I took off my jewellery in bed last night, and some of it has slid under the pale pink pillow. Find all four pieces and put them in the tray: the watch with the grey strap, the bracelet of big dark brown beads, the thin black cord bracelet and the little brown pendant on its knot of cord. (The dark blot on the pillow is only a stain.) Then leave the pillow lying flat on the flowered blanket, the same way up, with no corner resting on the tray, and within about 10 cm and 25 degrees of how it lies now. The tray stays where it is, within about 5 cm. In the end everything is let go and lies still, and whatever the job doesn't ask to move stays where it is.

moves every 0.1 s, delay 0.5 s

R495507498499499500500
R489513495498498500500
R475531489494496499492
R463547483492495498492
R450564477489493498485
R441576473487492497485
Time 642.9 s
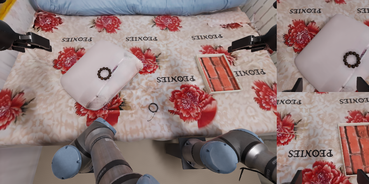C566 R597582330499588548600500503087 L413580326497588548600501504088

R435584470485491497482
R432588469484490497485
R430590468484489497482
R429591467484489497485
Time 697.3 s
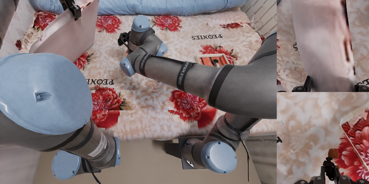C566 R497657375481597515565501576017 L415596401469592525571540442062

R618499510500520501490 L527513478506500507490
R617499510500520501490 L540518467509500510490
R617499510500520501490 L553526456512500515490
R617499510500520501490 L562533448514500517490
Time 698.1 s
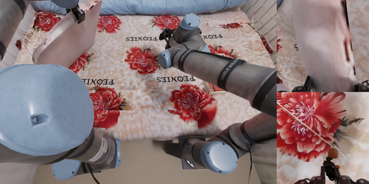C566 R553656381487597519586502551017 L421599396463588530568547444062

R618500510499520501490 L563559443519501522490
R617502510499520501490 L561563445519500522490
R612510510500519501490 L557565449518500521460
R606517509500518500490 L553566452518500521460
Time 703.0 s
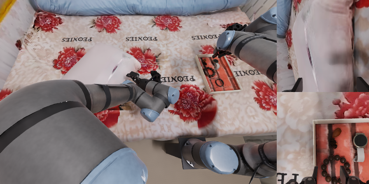C566 R632646378495598521600504506039 L488658341433550555538587468088

hold
hold
hold
hold
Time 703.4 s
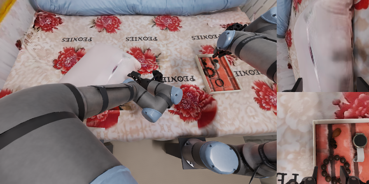C566 R632646378495598521600503506039 L490655340433550555539586468088

hold
hold
hold
hold
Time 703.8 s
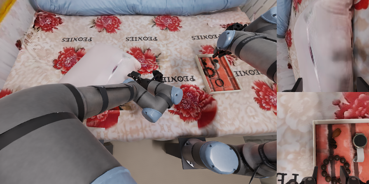C566 R632646378495598521600503506039 L490655339433550555539586468088

hold
hold
hold
hold
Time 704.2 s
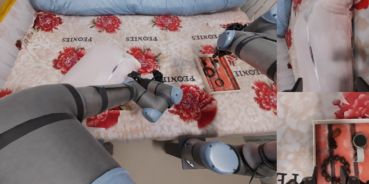C566 R632646378495598521600503506039 L490655339433551555539586468088

done
